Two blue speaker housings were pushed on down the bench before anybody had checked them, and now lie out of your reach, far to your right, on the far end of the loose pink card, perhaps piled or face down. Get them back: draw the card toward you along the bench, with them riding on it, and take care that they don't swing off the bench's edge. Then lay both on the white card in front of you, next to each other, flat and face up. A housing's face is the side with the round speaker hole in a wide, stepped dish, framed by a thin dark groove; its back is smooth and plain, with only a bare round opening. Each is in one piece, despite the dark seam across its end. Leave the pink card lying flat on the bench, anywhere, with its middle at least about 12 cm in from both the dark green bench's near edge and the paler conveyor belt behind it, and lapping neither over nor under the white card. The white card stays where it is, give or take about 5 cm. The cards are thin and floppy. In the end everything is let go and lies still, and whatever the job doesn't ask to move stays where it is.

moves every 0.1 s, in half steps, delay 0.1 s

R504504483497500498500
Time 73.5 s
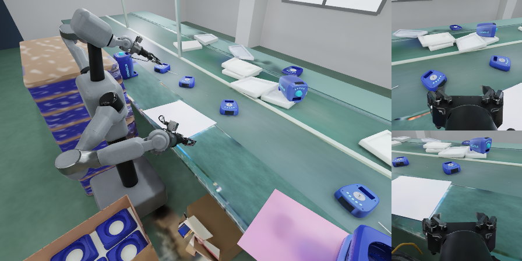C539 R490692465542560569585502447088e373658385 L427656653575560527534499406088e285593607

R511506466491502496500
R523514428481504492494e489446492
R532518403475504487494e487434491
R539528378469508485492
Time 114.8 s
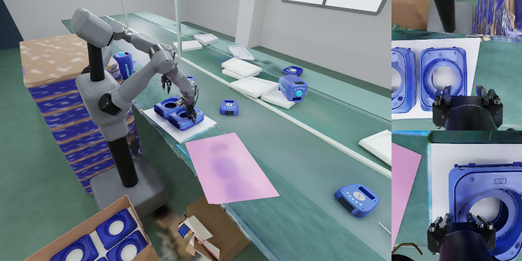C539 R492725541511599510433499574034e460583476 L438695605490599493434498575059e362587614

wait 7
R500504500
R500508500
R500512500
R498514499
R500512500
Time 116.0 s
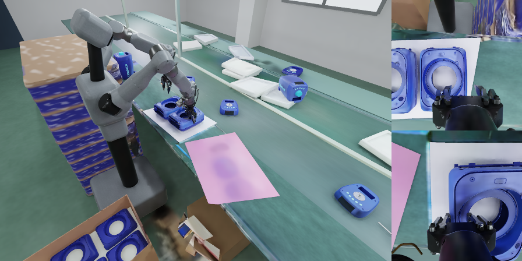C539 R492726541511599511433499575034e460584477 L438695605490599493434498575059e362587614

R498512499
R500512500e499500516
R497512500e497500518
R498514496
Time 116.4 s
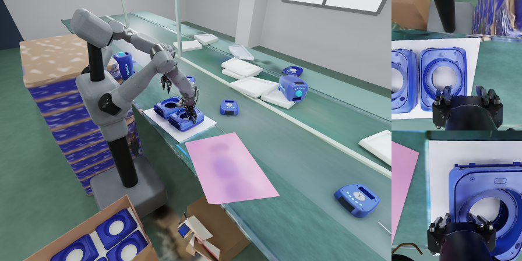C539 R492727542511599511433499574034e460584478 L438695605490599493434498575059e362587614

R500500500
hold
hold
hold
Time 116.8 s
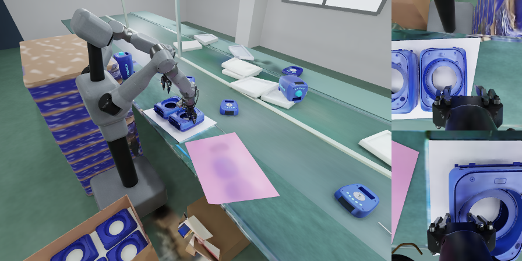C539 R492727542511599511433499574034e460584479 L438695605490599493434498575059e362587614

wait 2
R500502497501500498527
R500502497501500498527
R500502497500500500523
R500502497500500500507
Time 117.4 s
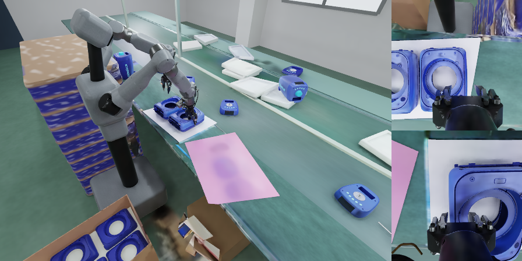C539 R492727542512599511433499574059e460584479 L438695605490599493434498575059e362587614

hold
hold
hold
R497488498
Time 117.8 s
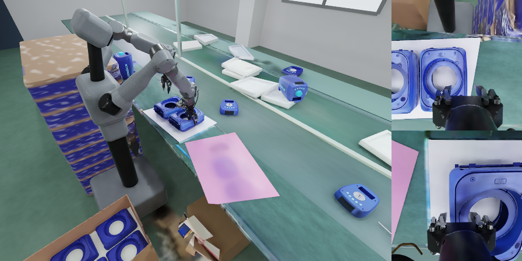C539 R492727542512599512433499574059e459583478 L438695605490599493434498575059e362587614

R495472497
R495440494
R491418491
R491398491
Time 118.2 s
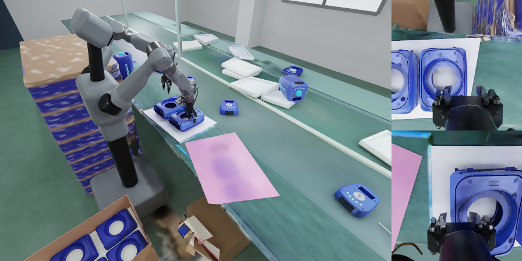C539 R491717540511599511433499574059e455578474 L438695605490599493434498575059e362587614

R490390490
R491394491
R491404491
R495432494
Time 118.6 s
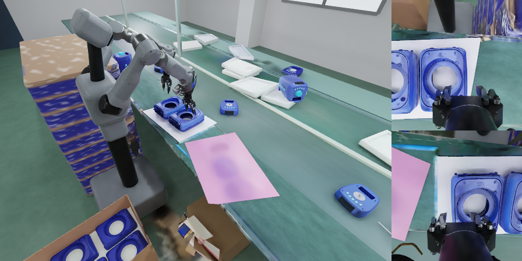C539 R489698539511599511433499574059e446570467 L438695605490599493434498575059e362587614

R498454496
R500480497
R502490501
hold
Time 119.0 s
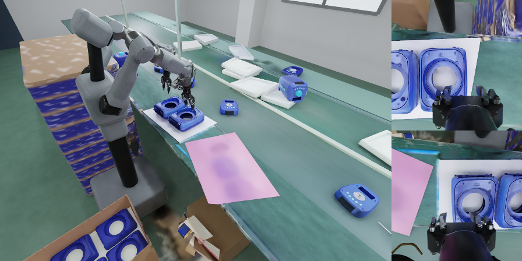C539 R488690538512599512433499574059e442566463 L438695605490599493434498575059e362587614

hold
hold
hold
hold
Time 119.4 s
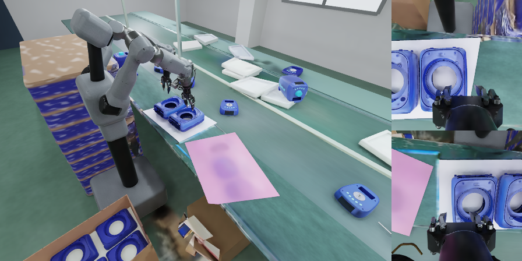C539 R488690538512599512433499574059e442566463 L438695605490599493434498575059e362587614

hold
hold
hold
hold
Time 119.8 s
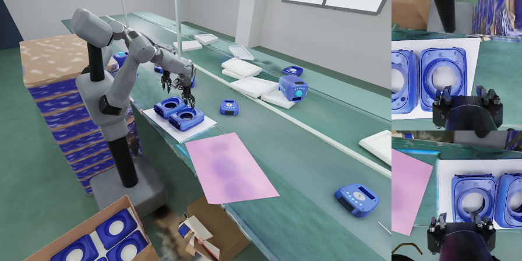C539 R488690538512599512433499574059e442566464 L438695605490599493434498575059e362587614

hold
hold
hold
hold
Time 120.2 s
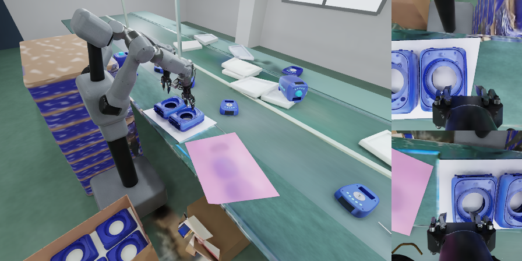C539 R488690538512599511433499574059e442566464 L438695605490599493434498575059e362587614

done
